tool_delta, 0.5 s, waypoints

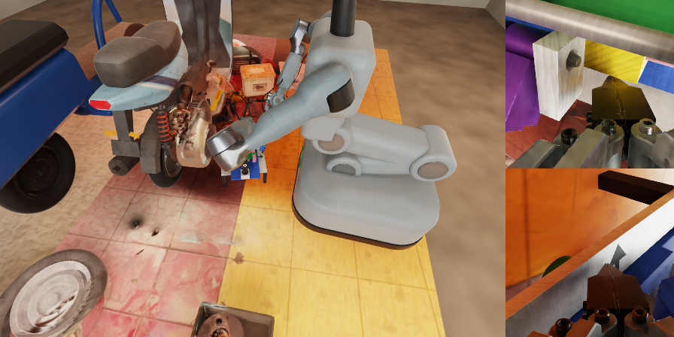R 56 1014 985, -27 66 -70, 7 -71 -70, 0. L -107 983 940, -26 90 36, 19 41 -89, 0. Camera 1126, 0 76 65, 100 0 0

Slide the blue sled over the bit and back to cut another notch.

R500500500 L524509499498504501500
